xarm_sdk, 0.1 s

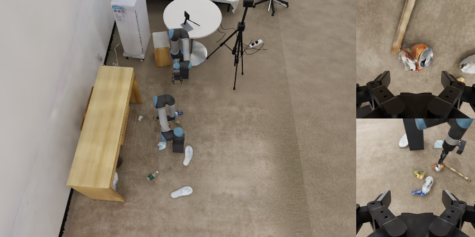R 63 -102 458, -11 71 -70, 99 3 -12, 85. L 193 301 108, -23 8 -97, -43 -90 2, 85. Camera -81 1750 3136, 3 -45 -89, -100 -7 0
right.set_servo_cartesian([63.0, -101.8, 458.3, -169.9, -45.0, 84.7])
right.set_gripper_position(847)
left.set_servo_cartesian([192.5, 301.3, 108.2, 178.6, 14.0, -25.6])
left.set_gripper_position(849)

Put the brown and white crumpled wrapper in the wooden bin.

right.set_servo_cartesian([63.2, -102.0, 458.2, -169.8, -45.0, 84.6])
right.set_gripper_position(849)
left.set_servo_cartesian([179.4, 304.8, 100.9, 180.2, 15.0, -25.7])
left.set_gripper_position(850)
